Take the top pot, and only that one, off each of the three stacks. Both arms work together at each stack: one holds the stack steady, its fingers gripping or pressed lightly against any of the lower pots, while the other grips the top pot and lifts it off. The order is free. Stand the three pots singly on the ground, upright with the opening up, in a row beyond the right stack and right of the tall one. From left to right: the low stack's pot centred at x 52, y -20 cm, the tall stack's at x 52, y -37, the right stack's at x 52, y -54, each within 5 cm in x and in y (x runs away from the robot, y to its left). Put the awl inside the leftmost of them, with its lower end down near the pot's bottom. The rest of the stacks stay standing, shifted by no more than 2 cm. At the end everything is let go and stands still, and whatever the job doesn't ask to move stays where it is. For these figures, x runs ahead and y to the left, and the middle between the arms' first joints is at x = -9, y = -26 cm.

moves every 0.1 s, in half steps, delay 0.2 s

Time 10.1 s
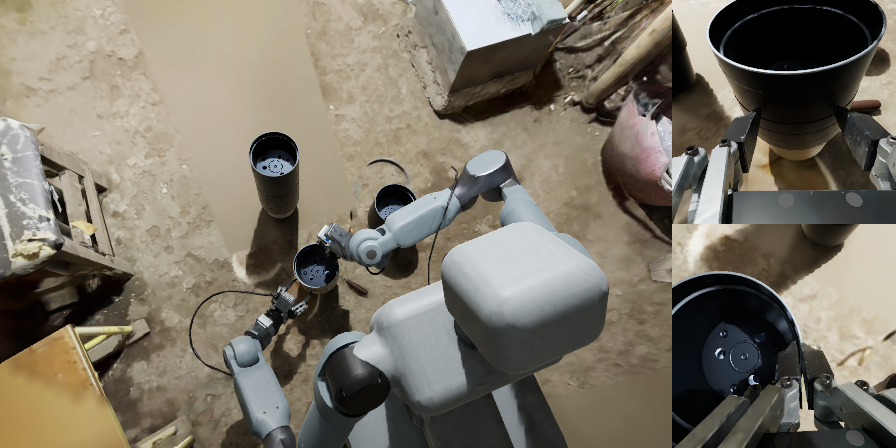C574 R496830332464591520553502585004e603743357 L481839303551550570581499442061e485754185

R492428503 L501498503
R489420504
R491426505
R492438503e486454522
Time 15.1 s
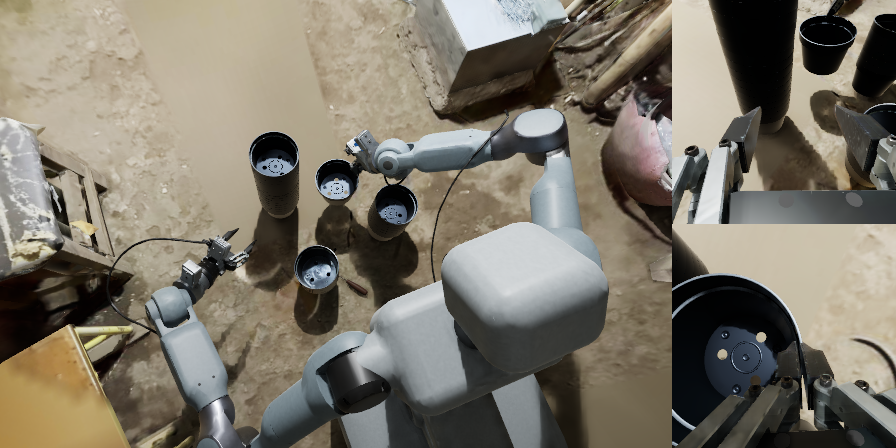C574 R516824402468589532572501569004e620716368 L441791333547550573584500446061e453744202

R479556550503508499497 L505450554
R492536534501506498497 L504468532
R492536534500506500497 L505468535
R484548541500506500497 L508464547500498500500
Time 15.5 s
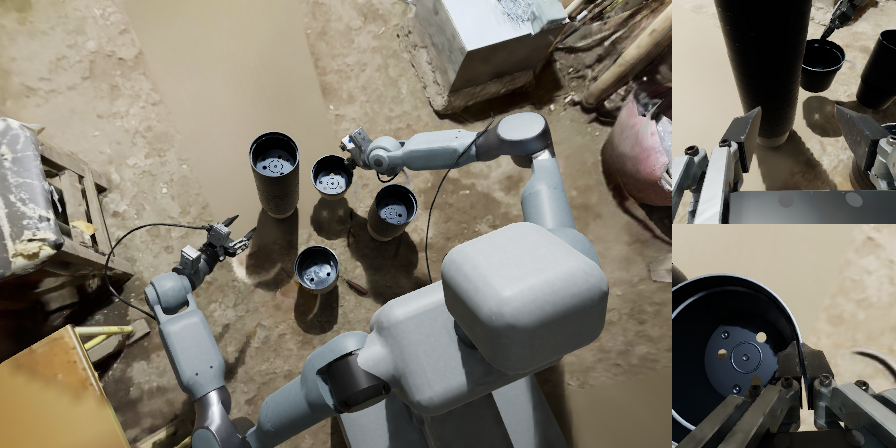C574 R511832409468589533574501567004e613720368 L442785341547549573585499447061e450744207

R482556542501506498497 L509452556
R491554535 L510454552
R500548526 L508460547
R502544516 L507464540502498501500
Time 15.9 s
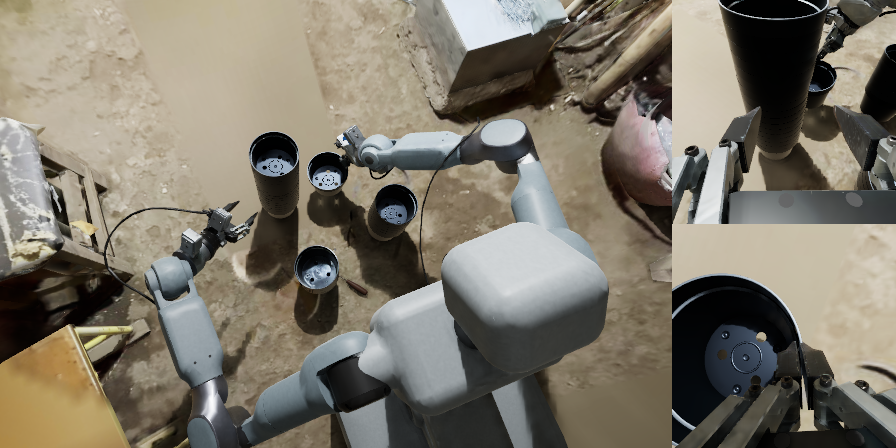C574 R507840416469589534576501565004e605725366 L444778351546550574585499448061e447744212

R501534513500504500497 L505470533
R498522510 L504478521
R499522506 L504484517
R499522502 L502486516
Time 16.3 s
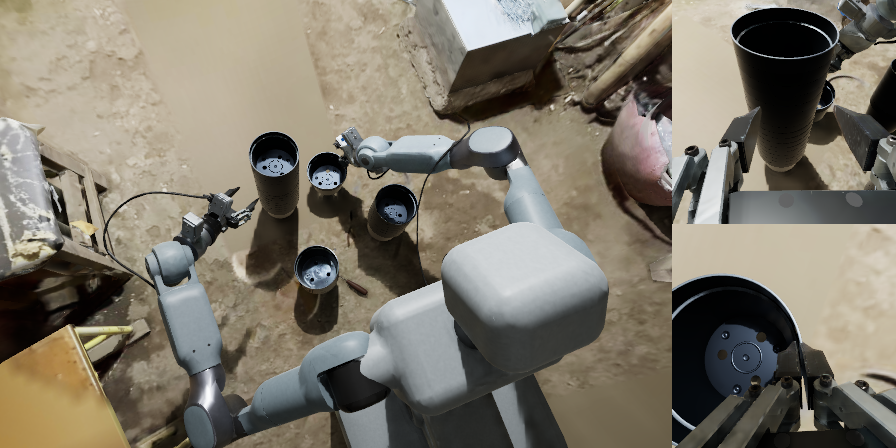C574 R508847418470589535577501564004e601729364 L445773357545549574586500448061e445744217

R502522501 L502486516e490488509
R502518501 L501490513e489486506
R501514503e499516493 L499492508
R502514501e501518492 L499492508
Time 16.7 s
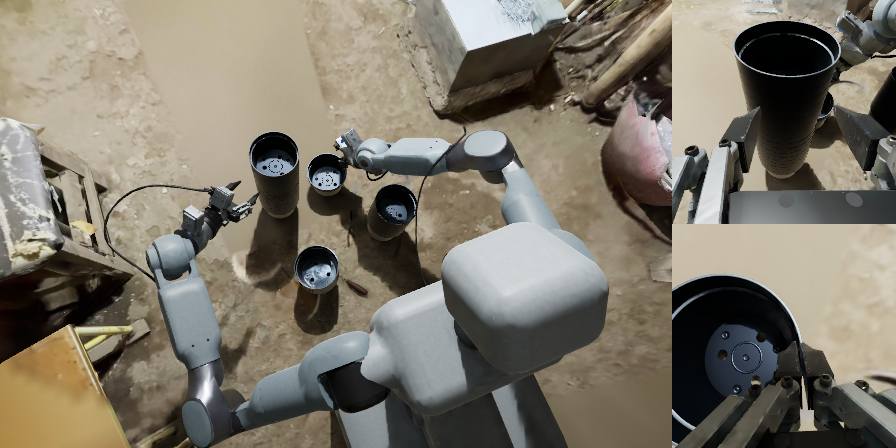C574 R507851419470589535577501564004e599732363 L446770360545549574586500448061e444743219

R499514497 L498490510
R498514499 L498492510
R498508499 L496496505
L495498502
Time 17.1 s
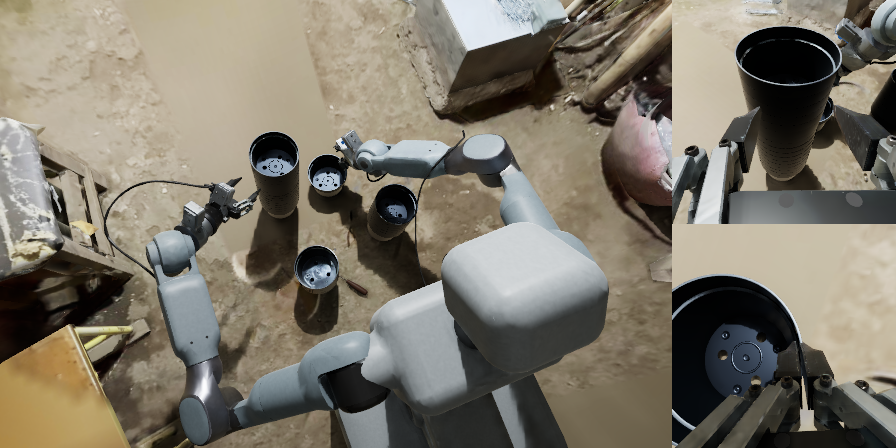C574 R507853419470589535577501564004e599734362 L446769362545549574585500448061e443743221

L496500500
hold
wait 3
R500500500500500500531
R500500500500500500531
